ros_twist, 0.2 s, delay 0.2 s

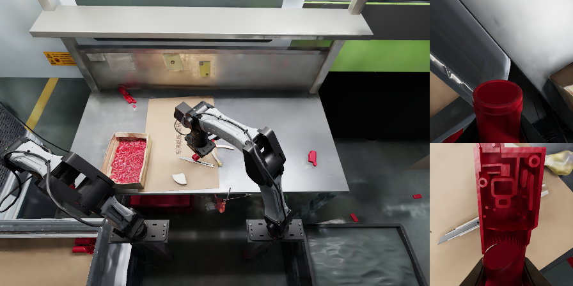R 271 32 264, 0 3 -100, -70 -71 -2, 25. L 124 486 281, -2 -3 -100, 79 -61 0, 25. Camera -184 -7 1077, 53 -2 -85, -1 -100 2

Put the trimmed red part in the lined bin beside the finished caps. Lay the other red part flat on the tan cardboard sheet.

right_twist: {linear: {x: -0.022, y: 0.080, z: -0.003}, angular: {x: 0.01, y: -0.01, z: 0.09}}
right_gripper: {position: 0.000}
left_twist: {linear: {x: -0.137, y: 0.044, z: -0.031}, angular: {x: 0.02, y: -0.01, z: 0.37}}
left_gripper: {position: 0.000}
